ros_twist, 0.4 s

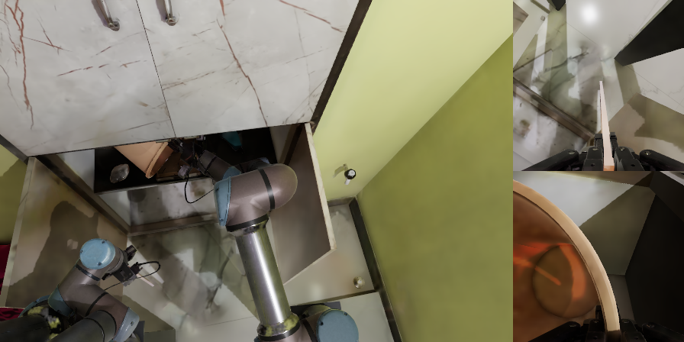R 679 172 1062, 58 80 12, -13 -5 99, 10. L 260 306 936, 6 5 -100, -64 77 0, 9. Camera 52 -32 2183, 38 -10 -92, -9 -99 7

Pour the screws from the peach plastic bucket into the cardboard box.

right_twist: {linear: {x: -0.022, y: -0.017, z: -0.004}, angular: {x: 0.05, y: -0.11, z: -0.08}}
right_gripper: {position: 0.000}
left_twist: {linear: {x: 0.000, y: 0.000, z: 0.000}, angular: {x: 0.00, y: 0.00, z: 0.00}}
left_gripper: {position: 0.000}
